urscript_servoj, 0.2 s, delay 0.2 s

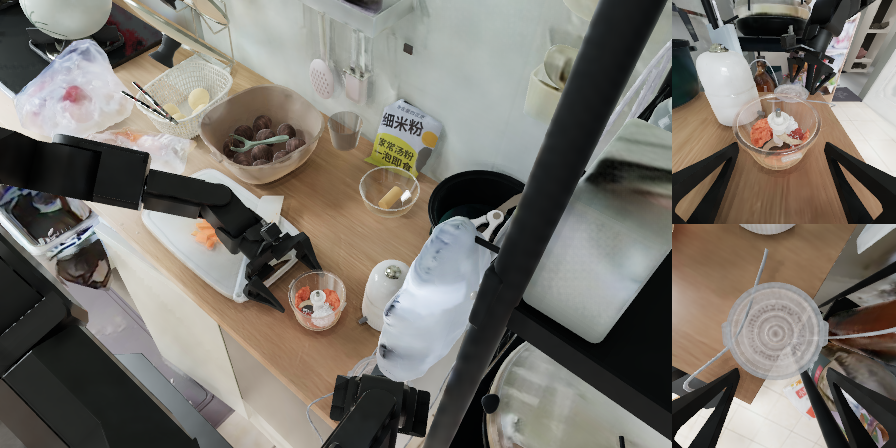R joints -10 68 42 -86 -57 15 40, 327 -441 20, 26 14 -95, 51 -86 1, 99. L joints 39 0 -67 50 22 -41 9, 391 -198 49, -1 -97 -25, -100 1 1, 99. Camera 13 -628 940, 47 42 -78, 67 -74 0
servoj([-0.1715, 1.1912, 0.7332, -1.5036, -0.9962, 0.2660, 0.7064]) # right
rq_move(3) # right
servoj([0.6787, -0.0071, -1.1669, 0.8751, 0.3866, -0.7069, 0.1564]) # left
rq_move(3) # left

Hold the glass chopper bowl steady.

servoj([-0.1893, 1.1616, 0.7312, -1.4978, -0.9913, 0.2673, 0.7241]) # right
rq_move(1) # right
servoj([0.6950, 0.0294, -1.1747, 0.8188, 0.3739, -0.7018, 0.1717]) # left
rq_move(0) # left
